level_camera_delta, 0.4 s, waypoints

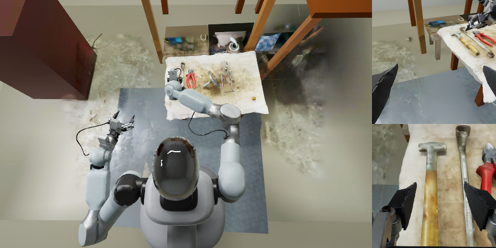R -88 1178 758, -2 70 71, 100 0 3, 55. L -358 1053 437, 27 28 92, 96 2 -29, 92. Camera 1269, -1 94 33, 100 1 0

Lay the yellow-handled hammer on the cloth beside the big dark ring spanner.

R517447468501500500532
